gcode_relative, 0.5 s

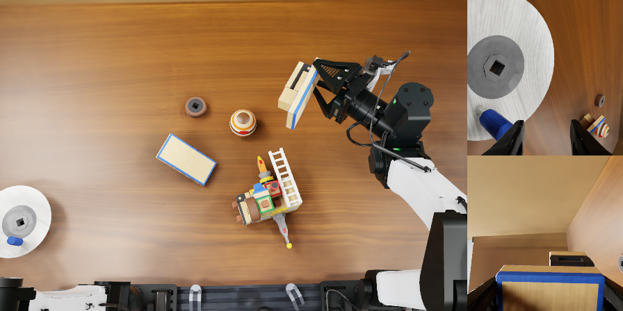R 412 -136 227, 68 72 -9, -7 -6 -100, 64. L 134 500 133, 70 -24 -67, 61 -28 74, 33. Camera 33 30 903, 31 0 -95, -2 -100 0

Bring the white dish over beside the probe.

T1 G91 G1 X0.0 Y0.0 Z0.0 A0.0 B0.0 C0.0 S52.9
T2 G91 G1 X-52.1 Y13.3 Z-23.7 A-0.9 B-7.1 C7.3 S32.7
